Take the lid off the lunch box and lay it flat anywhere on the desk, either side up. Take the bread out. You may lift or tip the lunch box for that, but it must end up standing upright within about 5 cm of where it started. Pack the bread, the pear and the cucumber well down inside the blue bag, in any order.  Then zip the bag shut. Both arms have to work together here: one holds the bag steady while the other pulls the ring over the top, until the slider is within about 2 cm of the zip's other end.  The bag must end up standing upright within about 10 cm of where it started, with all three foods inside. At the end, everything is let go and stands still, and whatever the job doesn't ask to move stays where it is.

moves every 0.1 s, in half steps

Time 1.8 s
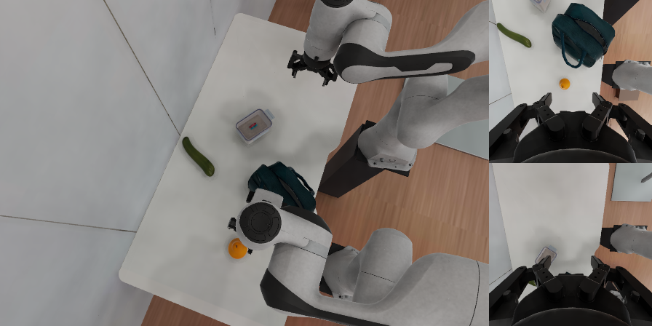C574 R548721378502600499595498468085e658636341 L506721261500600500594499467085e617637221

R492522510478466491500 L502506533501506498500
R482546519457432483500 L504510566503510497500
R472568528438406489500 L506516599504514495500
R457582533429398494500 L507522619506516491500
R448588535432400508500 L504526626504516491500
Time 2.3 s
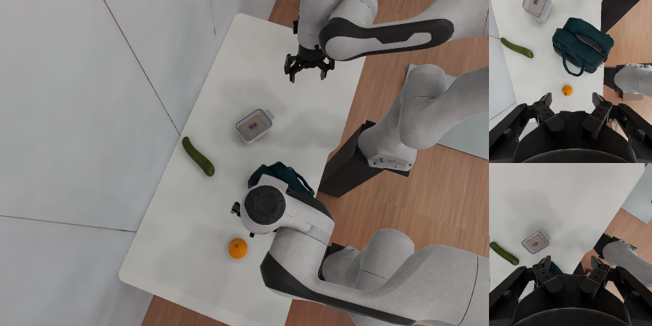C574 R547728382508597476599496515085e648632350 L507722272500600502591501460085e614636221

R454568525451428509500 L498524592502510490500
R455564521451428520500 L496524593502510490500
R457556516455430534500 L496524597504510489500
R466542510461440534500 L497518578504508491500
R469546518461440540500 L500520588504510491500
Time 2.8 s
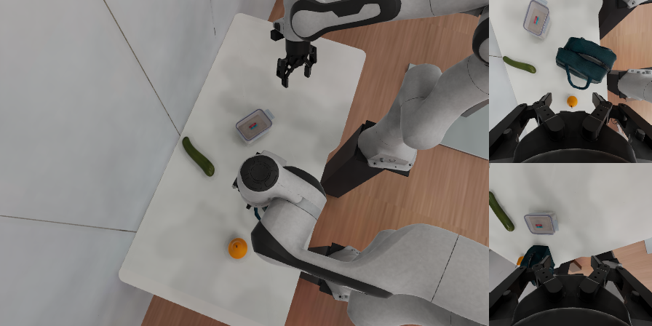C574 R541740387508588454581521555085e627629360 L508725287503600503588499452085e605632224

R475536514471454531500 L500516565503506493500
R471542514471450542500 L501518580505508493500
R474536511477460536500 L501516563503504493500
R471544514473452547500 L503520581503508493500
R473540513476462538500 L503518563503504493500
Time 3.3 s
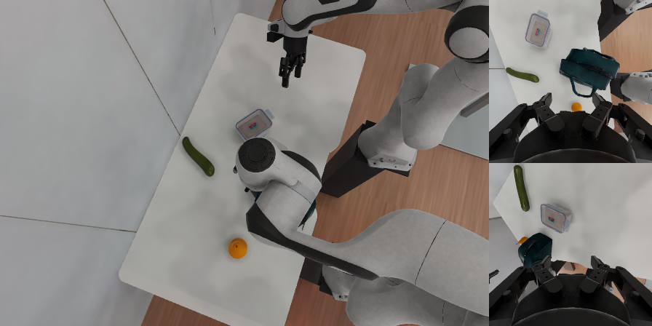C574 R537746389500581442552550570085e617630363 L508726297505600504585498447085e599630227

R471548519476454551500 L502522582504508491500
R474544518481464544500 L503518563503504493500
R472550521480456557500 L503522581504508491500
R477542519484464547500 L500518565503504493500
R474548522482460562500 L503524581505508493495
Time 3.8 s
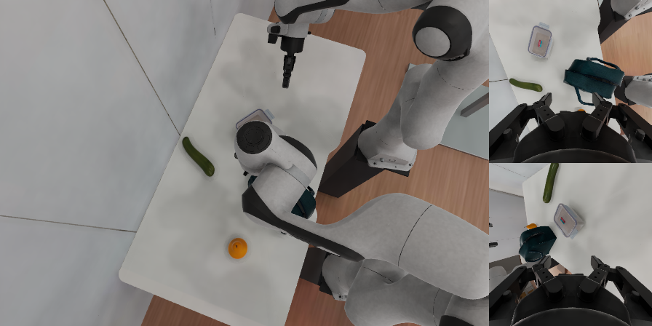C574 R533753392491573432512569572085e604633367 L509728307507600506582497443084e593629231

R477542521485468554500 L502522565505506493495
R473550524485462567500 L505528581506508491500
R477544521489468556500 L503524563503506493500
R469556520488460579500 L504528579504508491500
R462568521488452601500 L504534594506512491500
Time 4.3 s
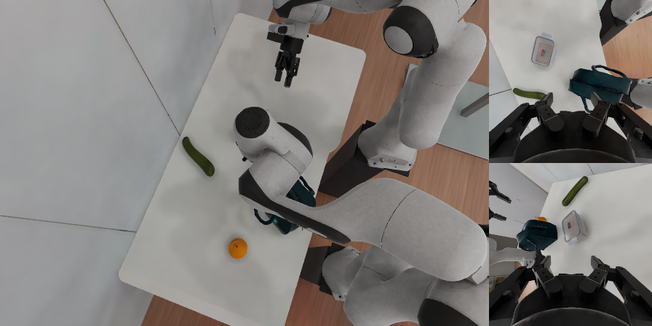C574 R530760395479562424466568565085e594638372 L509731318509599507579497439080e587629236

R464562516490458591500 L506544612506514491500
R470556516493470572500e462554586 L506552621508516490500
R478544513494482547500 L505552607506516490500
R478524506495490530500 L504548589506514490500
R482508508498494523500 L501542575506512491500
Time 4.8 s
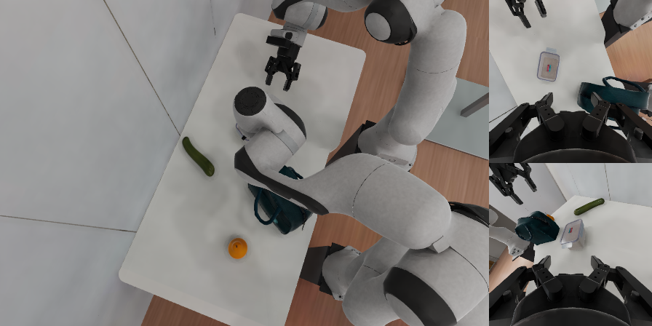C574 R526768396470549418434552555085e590645385 L511737334512599509574497432080e576630245

R493504508501492520500 L499536568506510491500
R497508507503490520500 L504542579507512492500
R498514506501490524500 L506552595507516492500
R497522503500490528500 L508564606508518490500
R496528500496488533500 L510574611508518490500
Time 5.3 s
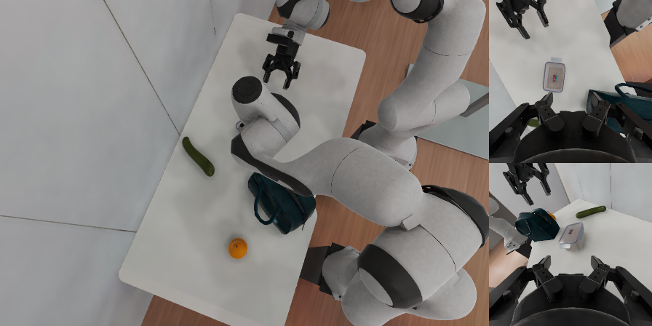C574 R525768398469548418425541552085e607649400 L511744346514598511568498427080e568633253

R485544494494486547500e666640668 L507580612508518490500
R475556488496482561500e686702678 L504584611508518490500
R454566480492484574500 L503584608510518491495
R437568473488488586500 L501582608510518491495
R438548478485496567500e633770599 L501560580507514494500
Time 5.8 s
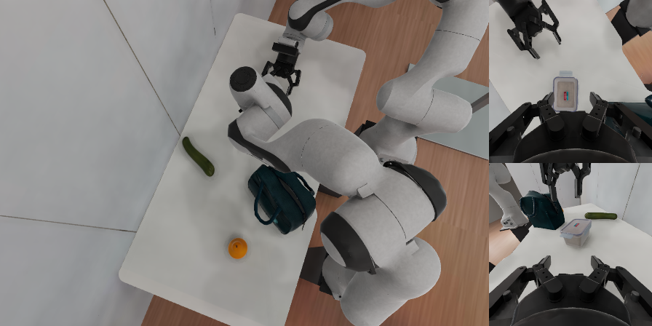C574 R526780396469542415409513539085e633674423 L512757364519597514560500420075e557640264

R442524484484502547500e584700559 L500540554504508495500
R453504494487504527500 L499520530501506496500
R471494504497502514500 L499508514
R483490506504498506500 L499504508
R491492505507496503500 L502504507
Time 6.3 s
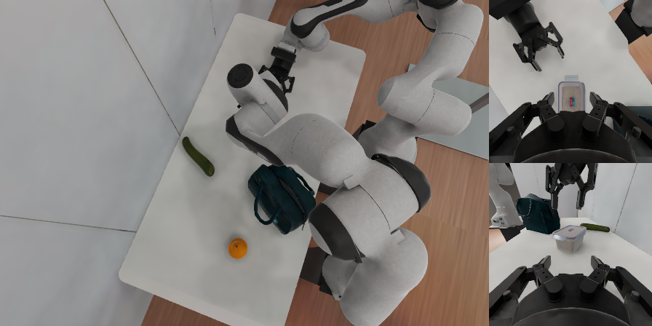C574 R520782395461530413409501541085e643697430 L512759368520597515559500419075e553643268

R497496503 L502506505
R503504499 L503508503
R507508498 L503508503
R505508498 L501506503
R505508498
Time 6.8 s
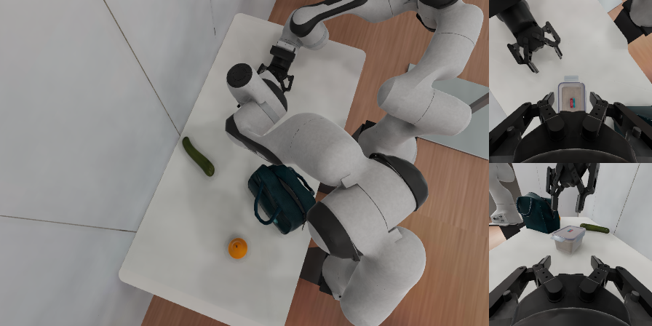C574 R519781395462531413408499540085e642696430 L512761369521597515558500418075e552644269

R505506498
R505506498
R503502497
hold
hold
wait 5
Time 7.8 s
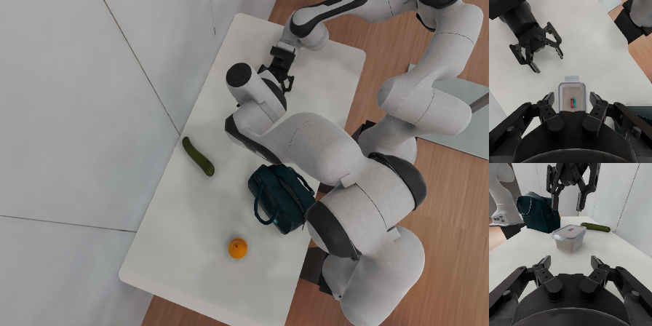C574 R520782395462531413408500540085e642696430 L512761369522597515558499418075e552644270

hold
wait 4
L519514512
L539528526500498500500
L554542536500496500492
L562556546500494500492
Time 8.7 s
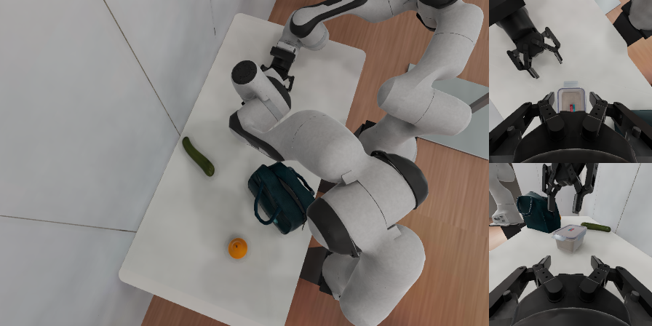C574 R520782395462532413408500540085e642696430 L517762372522597514557499418071e553645271

L549568539501494503492
L535574531501494503500
L513570516501494503500
L499566508501494503500
L489556502501494503500
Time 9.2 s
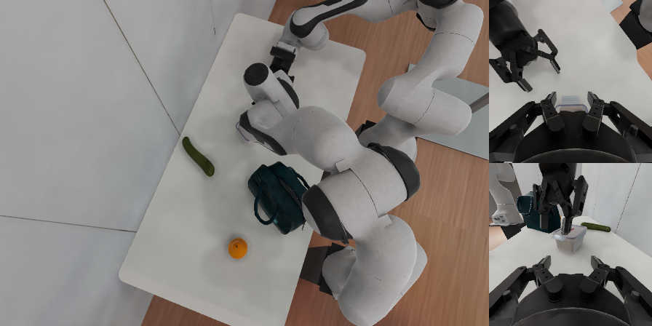C574 R520782395462532413408500540085e642696430 L524772376522596514557499418066e552648276

L487550499
L487536499
L487524499
L489516500
L489512500
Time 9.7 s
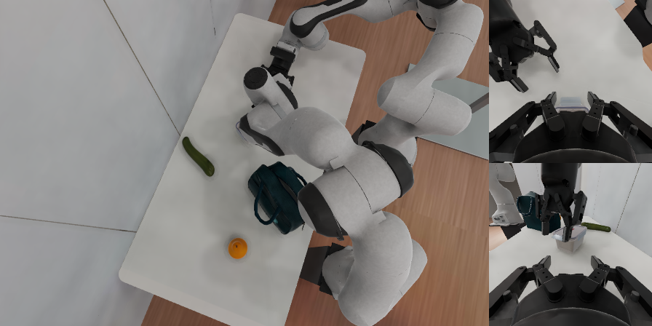C574 R520782395462532413408500540085e642696430 L524776376522596515558499418066e550650278

L489510500501496503460
L490510498499496502460
L494510498500496500460
L497508497500498500460
L499506497500500500460
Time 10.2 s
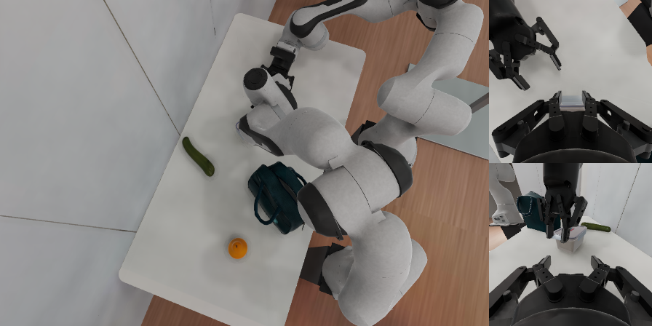C574 R520782395462532413408500540085e642696430 L523777377521597515559500419043e550651278

L499506497500500500460
L499506497500500500460
L499506497
L499506497
L499506497
L499506497
L499506497
L499506497
L499506497
L499506497
L499506497
L499506497
L499506497
L499506497
L490504509500480500490
L480502518500458500490
R491506486e516542502 L471502525500444500490
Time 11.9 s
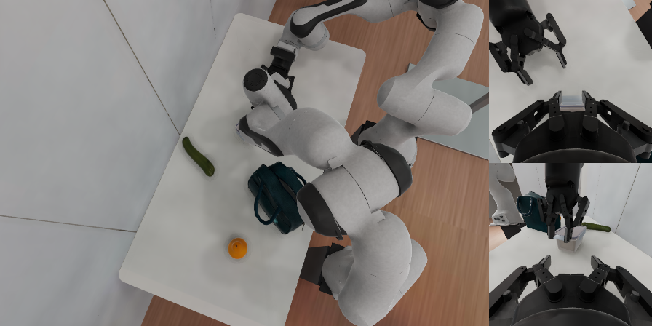C574 R520782395462532413408500540085e642696430 L521777378519597518568500427043e550651278

R484512470e516558504 L467502530500436500490
R476516456 L466502532500434500490
R465518448 L468502533501432498490
R458520447498502506500e508592507 L478502528501454498490
R457524446e504594506 L491500524501474496490
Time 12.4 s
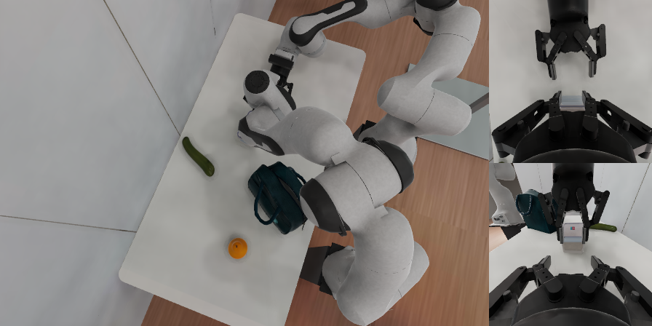C574 R519784387465532412407502538085e643701430 L514777380510597522591501458043e551651280

R461518463 L498500521501488496490
R465510480498504506500 L501500520503494497490
R472506494500504504500 L501500520
R480506503 L501500520
R483506506 L503500519
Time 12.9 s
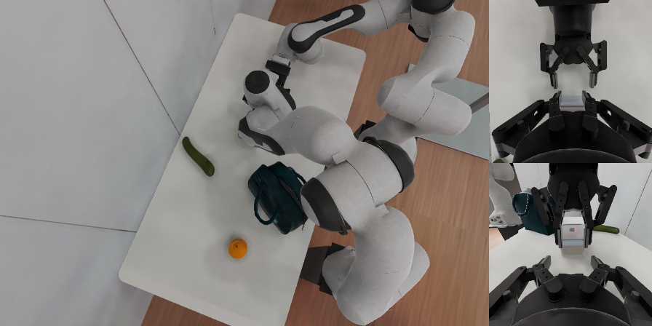C574 R516785383464530412407501538085e643708431 L514777381509597523592501461043e552651281

R484506507 L503500519
R485506505 L502500516
R489504502 L503500514
R491502501 L503500510
R495502502 L502500505
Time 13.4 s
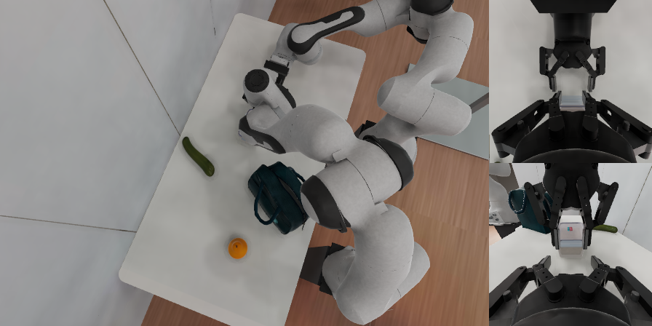C574 R514786383463532413408500539085e643710431 L514777383509597524592500462043e552652282

hold
hold
hold
R504500500
R505500498
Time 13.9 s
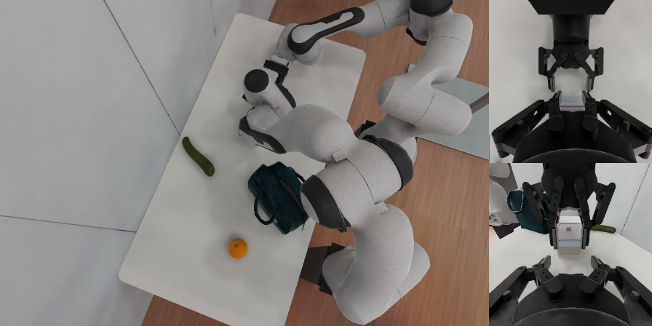C574 R514786383462531413408500540085e643711431 L514777383510597524592500461043e552652282

R503500497
R503500497
R503500497
R503500497
R503500497
R503500497
R503500497
R503500497
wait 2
R498518484
R494534472
R487536461
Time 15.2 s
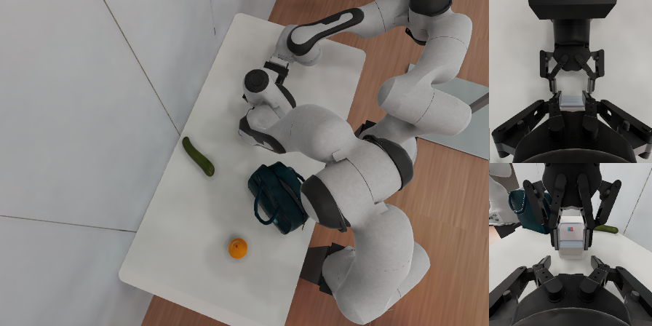C574 R514787381464531412408500538085e642711431 L514777383510597524592500461043e552652282

R480532453e484538502
R476522452e487542501
R471512454497504503500
R470506456494506504500
R469506460494508504500
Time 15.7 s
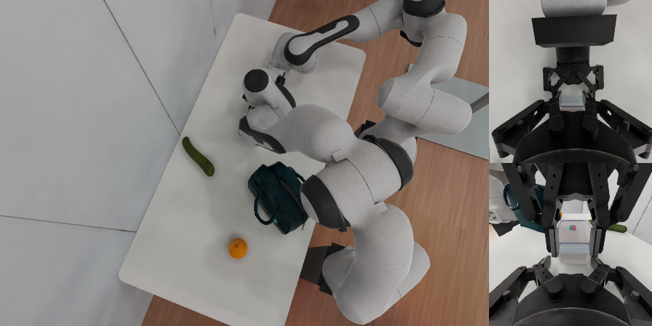C574 R512789374466533412407501537085e639714432 L514777383510597524592500461043e552652282

R476506469495506502500
R482508476497506503500
R485508488497506503500
R488510493497506503500
R489510496497506503500
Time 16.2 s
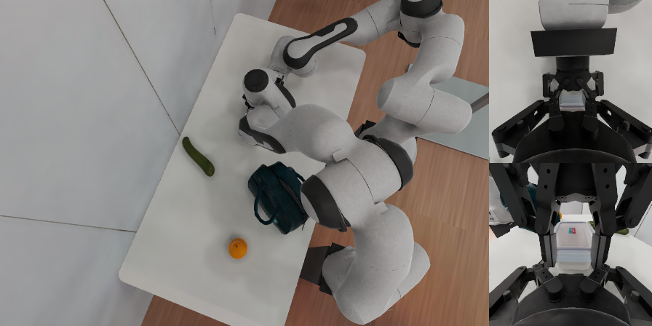C574 R511789371465532412407500537085e638715432 L514777383510597524592500461043e552652282

R488510497497506503500
R491508496497506503460
R491504496497504501460
R494500498497502501460
R501500498497500501460
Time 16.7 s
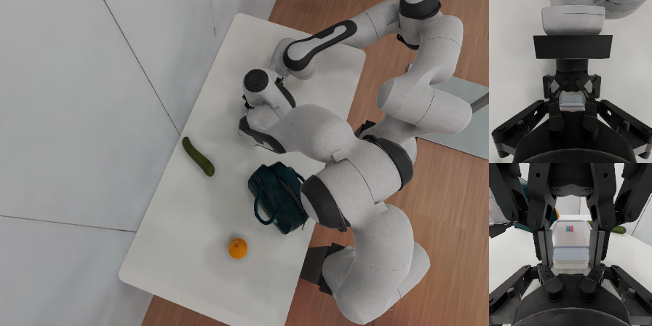C574 R509790370463531413408500539073e638717432 L514778383510597524592500461043e552652282

R501500498498500499460
R501500498498500499460
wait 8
L502484501
L502470501
L495426490
L491382479
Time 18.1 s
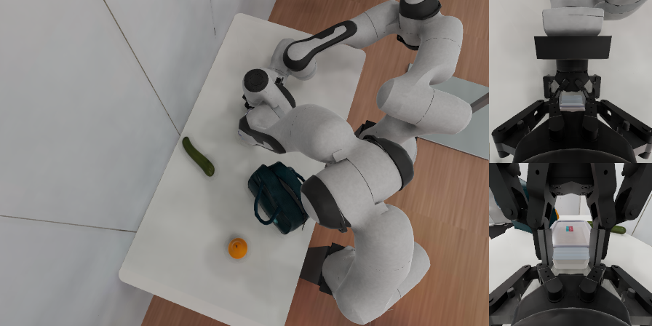C574 R509790370462530412408501540073e638718431 L514776382510597523592500461043e553651280

R490462509498502493490 L476342446
R480428522500504485490 L463314413500502500490
R467412534498516456490 L451318373499508502490
R461408545495526429490 L446344337497514501490
R461422551495536410490 L444384313497518501490
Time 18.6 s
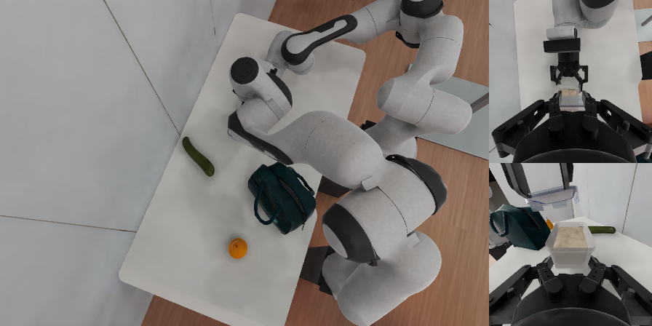C574 R503779373460530414416525548073e636713432 L505747370511597524590501456042e559639266

R460440553499540399490 L446414305498520499490
R454452551502544397490 L446442303498522499490
R449456553502546396490 L446458303498522499490
R444458555503550400490 L446476303498522499490
R441458558502554402490 L447490305498522499490
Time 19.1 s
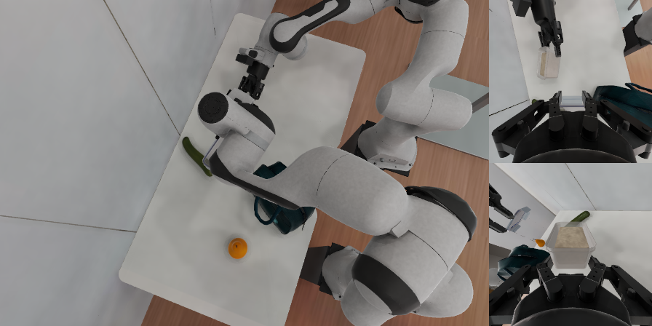C574 R494772381461547421465572560073e624688429 L491737337514597521583501444042e565632250

R437456561502560406490 L450512309498522499490
R437456561502564408490 L453530314499522497490
R452466550497566415490 L458566329499524497490
R468472539491566419490 L463594342499524497490
R484476524484564425490 L473630371499524497490
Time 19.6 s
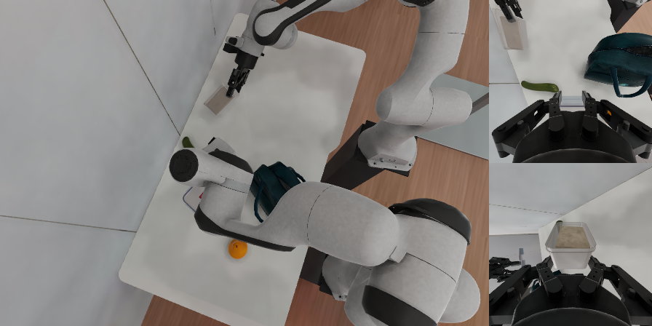C574 R486768388463562430534579551073e610669420 L480745306517597519573500432042e564632245

R493480517480562430490 L476658398498522499490
R497478512479560434490 L480680425501518498490
R496476509477558437490 L482692441499514497490
R494472509478556440490 L488676459499508497490
R493470506478556442490 L491654468
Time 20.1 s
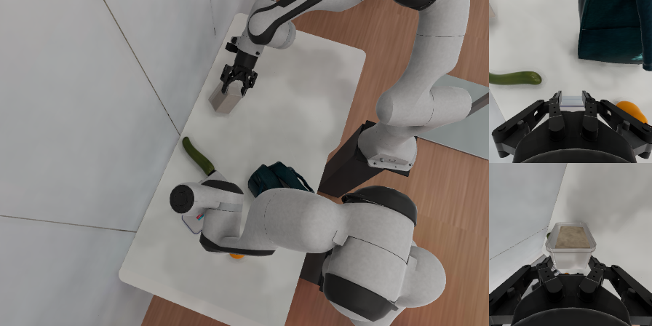C574 R486769390464564432579560514073e604662414 L477776294519597517566500425042e550638251

R491466505479554444490 L494610483
R496470505479552444490 L495572491
R500476504479550444490 L492532499
R503482503479550444490 L491508501
R506484502487534461490 L492496499504500501527
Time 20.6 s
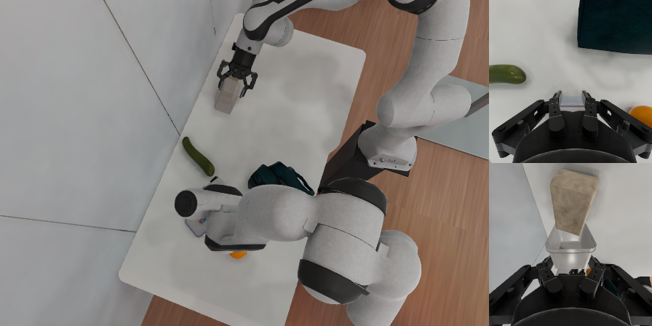C574 R484767390463563432593528476073e601659409 L477789292520597515566498425042e541644255

R506486500496518477490 L493496497504500501527
R507486498504506491490 L495496496504500501527
R508486497506502496490 L497498497504500500520
R506486496505500498490 L498498495503500499508
R506486496505500498490 L500498496
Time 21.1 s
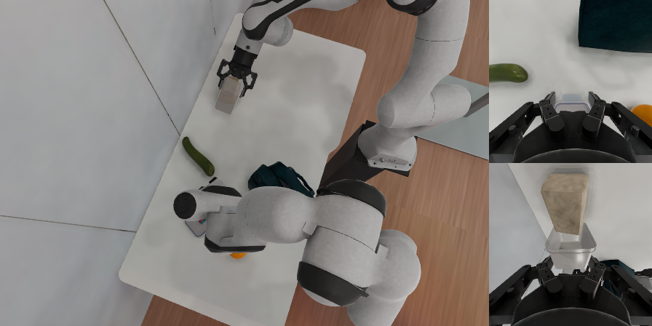C574 R484767391463563432593522470073e600658408 L476788292520597517566500425070e541644254

R506486496507500498490e489466461
R506486496507500498490e489466461
R506486496507500498490 L503498503
R506486496507498498490
R508486497507498498490
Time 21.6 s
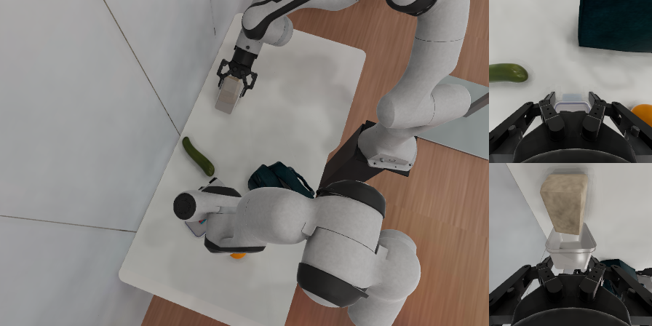C574 R484767391463563432593521469073e600657408 L476788292520597517566500425070e541644254

R508486497507498498490
R506456496505496504490
R507424494501494509490
R510408491505480530490
R514396491512468552490
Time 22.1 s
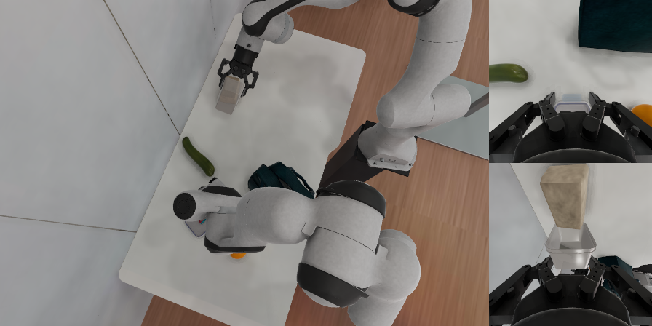C574 R485762389464560429593526474073e601656407 L476788292520597517566500425070e541644254

R526426484524450576490
R537466476533440592490
R545500468539434603490 L501470496
R542518463539432608490 L501440496500498500500
R534524464542434613490e563552559 L515412472502486501500
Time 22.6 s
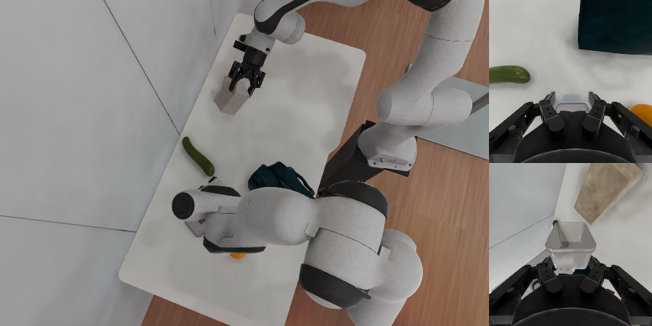C574 R494761385462553424566573517073e610656410 L476785293521596518566500425070e543642253

R526524465541436615490e565568569 L531394448504474500500
R523524468542438617490 L554396416507466498493
R522522470543440620490 L578404393510460497493
R521520474542442622490 L594416382512458496490
R520518476544444624490 L601426380512456496500
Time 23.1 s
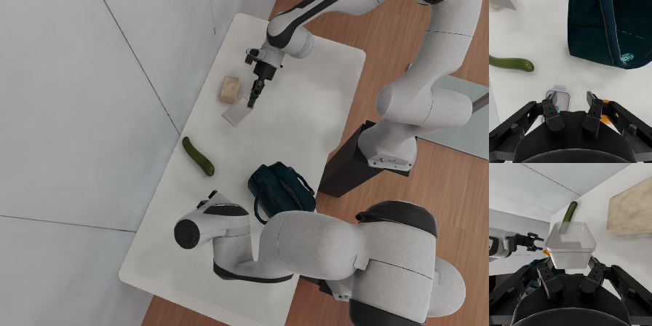C574 R503771378461546420492585553073e620670421 L482768278518595527579502439061e560633242

R518518477543448626490 L601430385513456494494
R515516478542452628490 L599432389513456494500
R514518480542456628490 L595432393514456492494
R513522484542458628490 L594434393514456492500
R511542487537466613490 L592434392512458492493
